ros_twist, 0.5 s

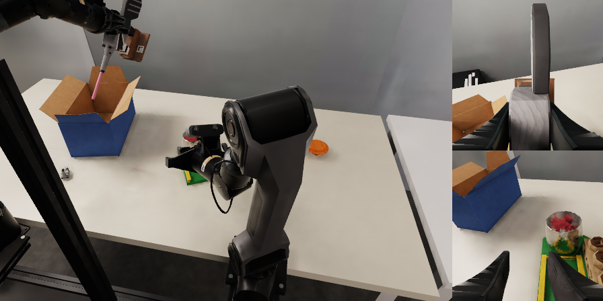R 255 -88 127, 70 63 -34, 58 -77 -24, 39. L 399 120 371, 83 -17 -53, -20 -98 0, 34. Camera -316 -294 630, 75 15 -64, 20 -98 1

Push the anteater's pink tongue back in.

right_twist: {linear: {x: -0.031, y: 0.178, z: 0.112}, angular: {x: 0.56, y: 0.11, z: 0.18}}
right_gripper: {position: 0.031}
left_twist: {linear: {x: 0.000, y: 0.000, z: 0.000}, angular: {x: 0.00, y: 0.00, z: 0.00}}
left_gripper: {position: 0.000}
